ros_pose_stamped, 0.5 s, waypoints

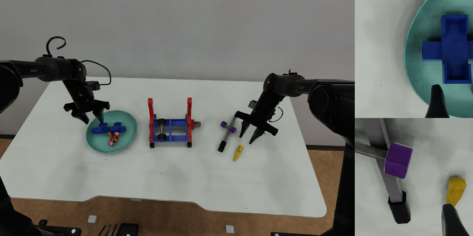R 360 -243 60, -36 21 -91, -50 -86 0, 30. L 383 316 96, -10 -1 -99, 12 -99 0, 47. Camera 10 -9 658, 58 3 -82, 6 -100 0
right_pose: {position: {x: 0.3596, y: -0.2435, z: 0.0596}, orientation: {x: -0.944, y: 0.255, z: 0.203, w: 0.056}}
right_gripper: {position: 0.0301}
left_pose: {position: {x: 0.3831, y: 0.3159, z: 0.0965}, orientation: {x: 0.997, y: 0.059, z: -0.051, w: 0.001}}
left_gripper: {position: 0.0467}

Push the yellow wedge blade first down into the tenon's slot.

right_pose: {position: {x: 0.3493, y: -0.2380, z: 0.0336}, orientation: {x: -0.944, y: 0.254, z: 0.204, w: 0.055}}
right_gripper: {position: 0.0362}
left_pose: {position: {x: 0.3832, y: 0.3163, z: 0.0969}, orientation: {x: 0.997, y: 0.063, z: -0.055, w: 0.002}}
left_gripper: {position: 0.0466}
